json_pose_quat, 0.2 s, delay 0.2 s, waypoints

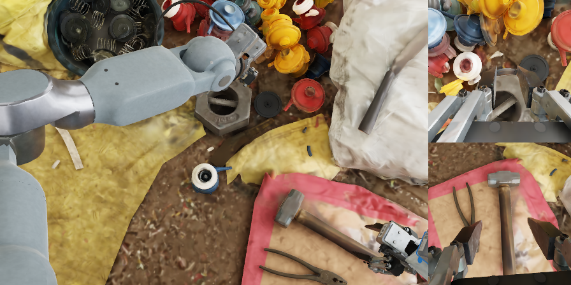R 260 -238 185, 16 50 -85, 95 -30 0, 59. L 599 75 146, 42 -22 -88, -52 -85 -4, 26. Camera 115 43 1222, 26 6 -96, 23 -97 0
{"right": {"position": [0.260, -0.238, 0.185], "rotation": [0.162, -0.775, -0.570, -0.221], "gripper": 0.059}, "left": {"position": [0.599, 0.075, 0.146], "rotation": [0.047, 0.932, -0.269, 0.240], "gripper": 0.026}}

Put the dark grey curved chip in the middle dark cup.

{"right": {"position": [0.259, -0.238, 0.186], "rotation": [0.160, -0.778, -0.565, -0.224], "gripper": 0.060}, "left": {"position": [0.522, 0.247, 0.085], "rotation": [0.067, 0.950, -0.099, 0.288], "gripper": 0.000}}
